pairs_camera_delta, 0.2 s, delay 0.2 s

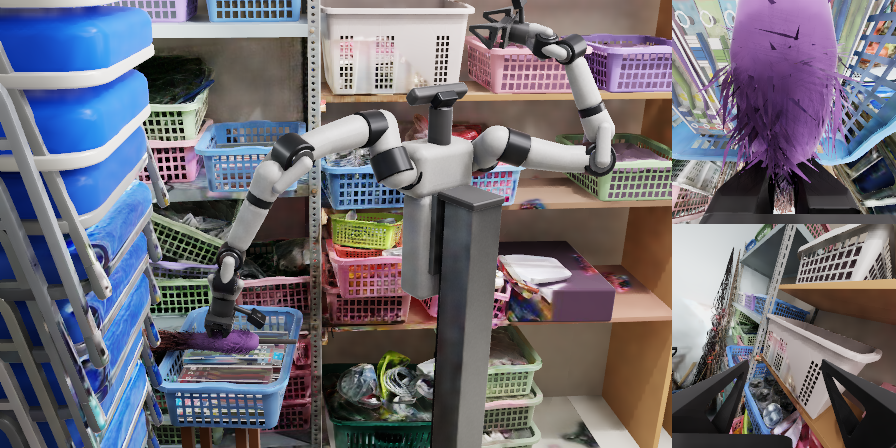R 381 -531 1879, -85 -35 39, 52 -57 64, 89. L -298 296 1776, -21 91 35, -2 36 -93, 12. Base. Camera 1061, 0 -94 -34

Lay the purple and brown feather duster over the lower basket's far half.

R: position x=+0 y=+0 z=+0 rotation rx=+0.0 ry=+0.1 rz=+0.0 | L: position x=+1 y=+23 z=-62 rotation rx=-0.6 ry=+0.2 rz=-0.2 grip=-12 | base forward=+0 left=+0 turn_left=+0.0
